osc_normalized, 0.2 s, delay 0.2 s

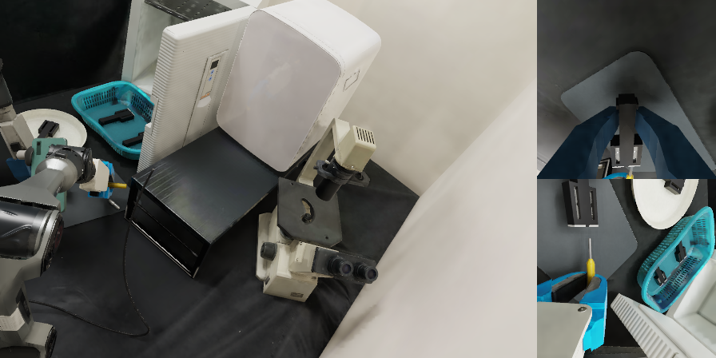R 363 -36 59, 50 27 -82, 57 61 55, 10. L 239 83 45, 4 -40 -92, 68 68 -27, 15. Camera -108 -560 879, 71 23 -67, 57 -75 35

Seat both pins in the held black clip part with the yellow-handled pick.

[-0.128, 0.001, -0.021, -0.089, 0.077, 0.051, 0.92, 0.200, 0.149, 0.145, 0.011, -0.126, 0.113, 0.86]
